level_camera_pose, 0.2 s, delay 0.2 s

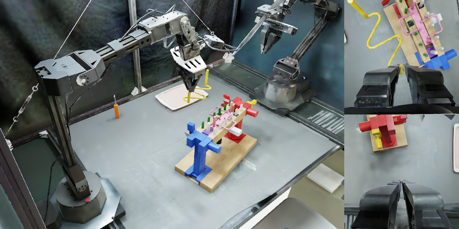R 336 452 989, -34 90 -28, -62 1 78, 0. L 56 471 761, 21 97 9, 41 0 -91, 6. Camera 755, 0 60 80, 100 0 0
R584613497466590472438501578000 L514618440521597509541500409006

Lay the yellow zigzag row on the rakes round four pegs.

R584613497466590472438501579000 L523616433525597506522500403000
